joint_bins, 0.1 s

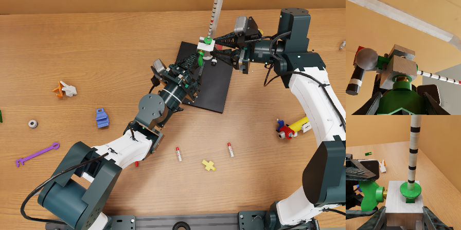R joints 3 103 80 -16 -68 -37, 430 -80 282, 27 93 -23, 96 -28 2, 35. L joints -34 100 43 68 5 -112, 398 -34 275, 77 -62 18, 10 40 91, 39. Camera 34 43 928, 32 -1 -95, -3 -100 0

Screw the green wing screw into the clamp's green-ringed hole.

128 128 128 128 128 128 0 129 125 129 123 130 135 0
